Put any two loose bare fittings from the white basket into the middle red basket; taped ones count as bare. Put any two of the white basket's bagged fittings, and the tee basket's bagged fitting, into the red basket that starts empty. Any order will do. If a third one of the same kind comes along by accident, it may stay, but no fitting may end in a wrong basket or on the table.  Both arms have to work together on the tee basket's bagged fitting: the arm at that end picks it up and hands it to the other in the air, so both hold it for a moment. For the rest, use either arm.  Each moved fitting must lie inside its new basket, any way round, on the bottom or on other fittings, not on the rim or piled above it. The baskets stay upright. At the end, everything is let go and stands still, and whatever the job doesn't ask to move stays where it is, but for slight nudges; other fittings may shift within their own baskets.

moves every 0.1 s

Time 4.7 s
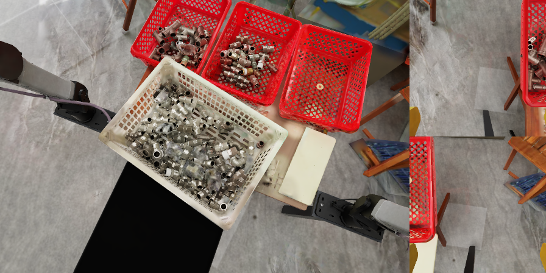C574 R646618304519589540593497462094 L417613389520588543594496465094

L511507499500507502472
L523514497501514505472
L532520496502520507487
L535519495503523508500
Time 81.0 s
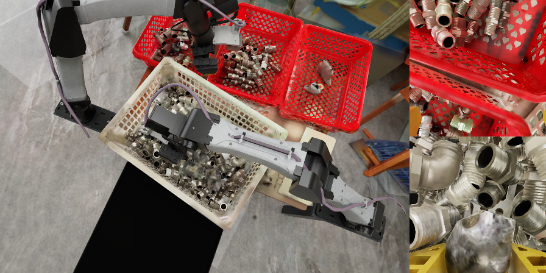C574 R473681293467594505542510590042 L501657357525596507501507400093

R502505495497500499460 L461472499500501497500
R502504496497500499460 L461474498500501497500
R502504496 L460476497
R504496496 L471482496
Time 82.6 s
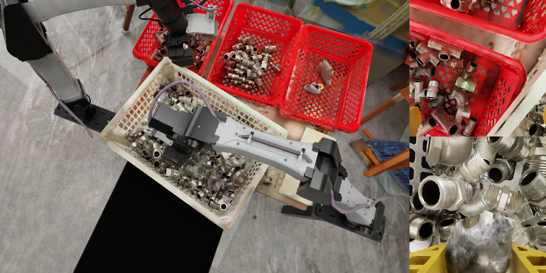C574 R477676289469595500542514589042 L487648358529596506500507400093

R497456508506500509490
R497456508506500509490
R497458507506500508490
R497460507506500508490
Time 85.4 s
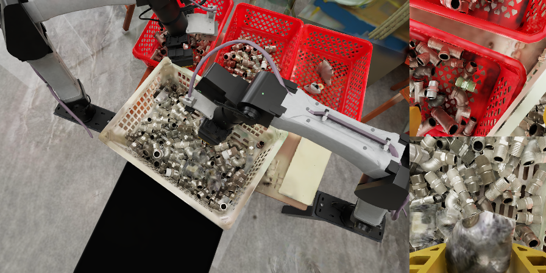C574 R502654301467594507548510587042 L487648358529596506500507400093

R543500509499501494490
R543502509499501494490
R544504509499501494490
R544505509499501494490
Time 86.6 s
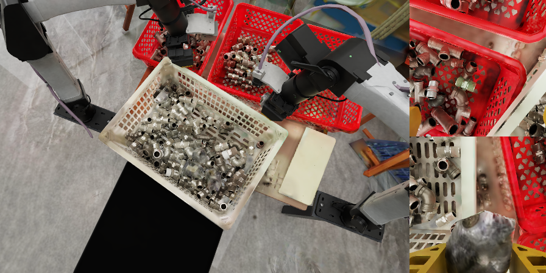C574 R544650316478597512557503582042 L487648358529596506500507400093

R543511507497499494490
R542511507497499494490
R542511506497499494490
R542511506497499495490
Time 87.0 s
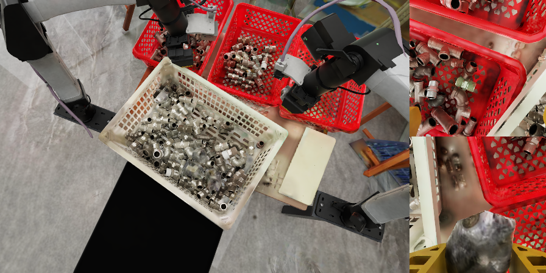C574 R558650321483598513560500580042 L487648358529596506500507400093

R542512506497499495490
R542512505497499495490
R541515505497499494490
R540518504497500494490
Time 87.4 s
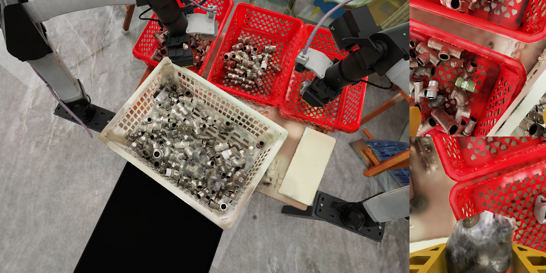C574 R572651325487598514562497579042 L487648358529596506500507400093

R538524504496500494490
R537528504496500495490
R534532505497500495490
R532537503496500495490
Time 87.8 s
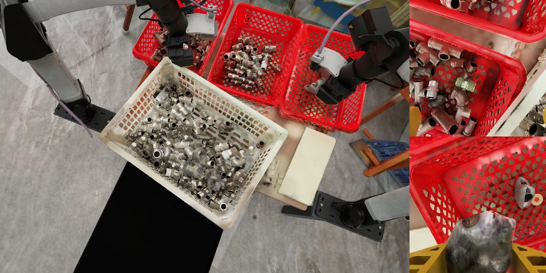C574 R585656329492598515564494576042 L487648358529596506500507400093

R528542501495500495490
R526546500495500495490
R524551498494500495490
R523555496492500495490
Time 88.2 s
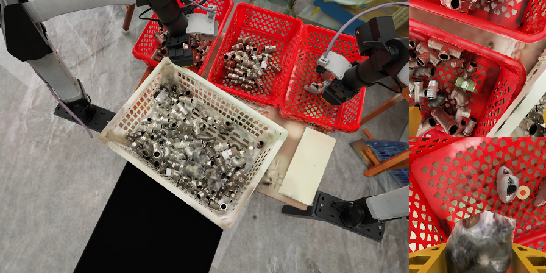C574 R593664333495598519565489575042 L487648358529596506500507400093

R522557495491501494490
R522559495491501495490
R519557493491501495490
R517556491491501496490
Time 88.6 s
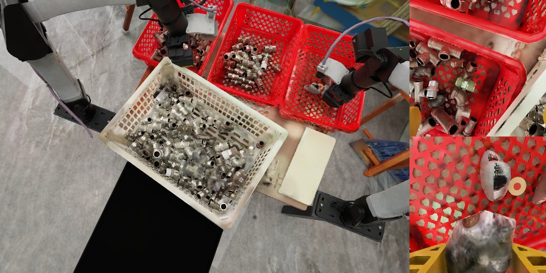C574 R600677336499598519567487573042 L487648358529596506500507400093

R511554489491500497490
R507552487491500498490
R503541485491499499518
R502531484491499499518
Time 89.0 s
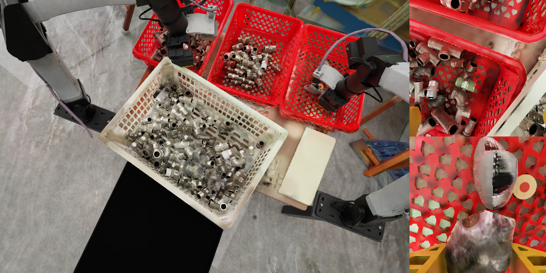C574 R602685337501598517566486574050 L487648358529596506500507400093

R501523485493500499516
R501523486493500499500
R501523485492500499500
R501523484492500500500
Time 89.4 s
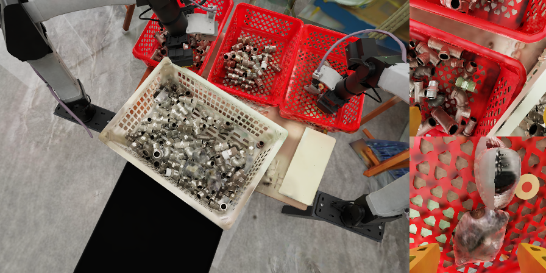C574 R603687336501599516566487574059 L487648358529596506500507400093

R501520486493500500500
R500512491496500500500
R500489496
R499472495
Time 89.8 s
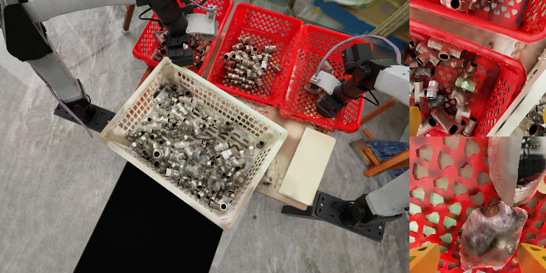C574 R603690332503600509566491575059 L487648358529596506500507400093

R499453498500500500535
R498436509506500501535
R497424516511500501516
R497422514511500501500
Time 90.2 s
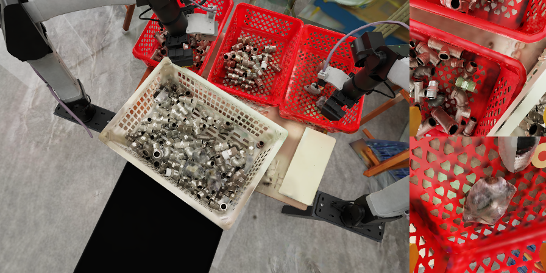C574 R604676329503600504566495575093 L487648358529596506500507400093

R498428511509500501500
R498433509508500501500
R498452509508500501500
R498468509509500501500
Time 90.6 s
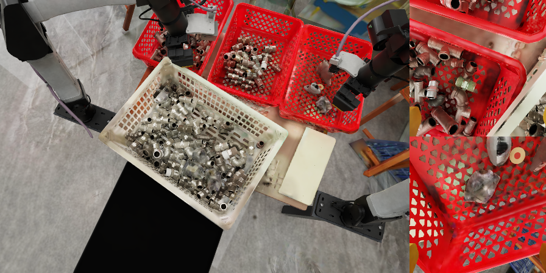C574 R604661330503600506566494575093 L487648358529596506500507400093

R498479505507500501500
R498481504506500501500
R498481504506500501500
R498481504506500501500
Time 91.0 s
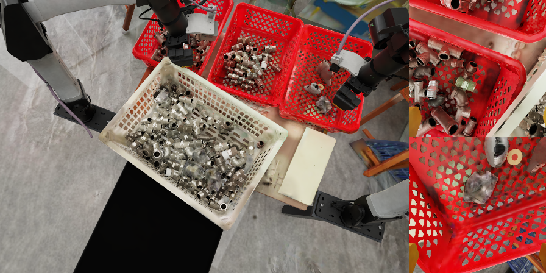C574 R604660330503600507566493575093 L487648358529596506500507400093

R498483503505500501500
R499488502504500501500
R499495501
hold
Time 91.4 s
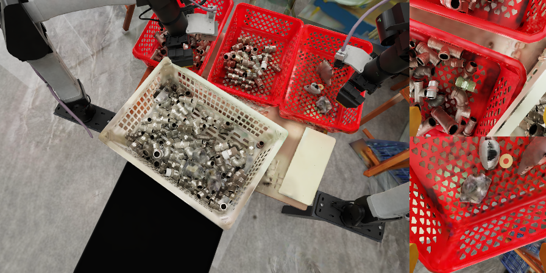C574 R604656331503599511566490575093 L487648358529596506500507400093

hold
hold
hold
hold
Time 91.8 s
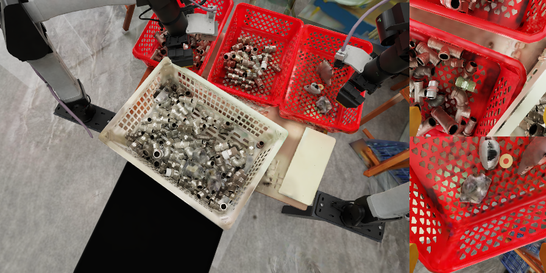C574 R604656331503599511566490575093 L487648358529596506500507400093

hold
hold
hold
hold
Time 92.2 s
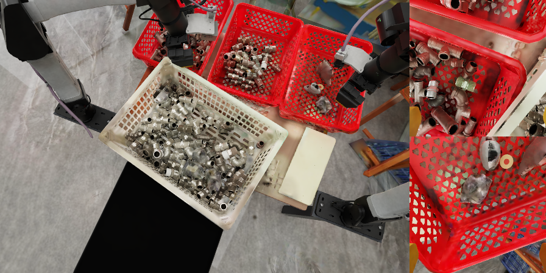C574 R603656331502599511566490575093 L487648358529596506500507400093

hold
hold
hold
hold
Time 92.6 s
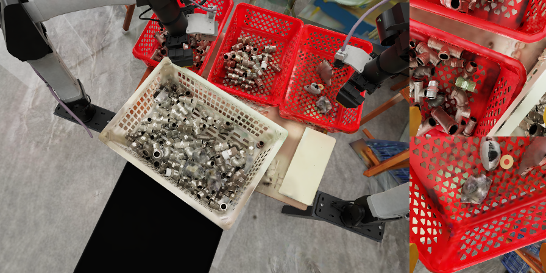C574 R603656331502599511566490575093 L487648358529596506500507400093

done
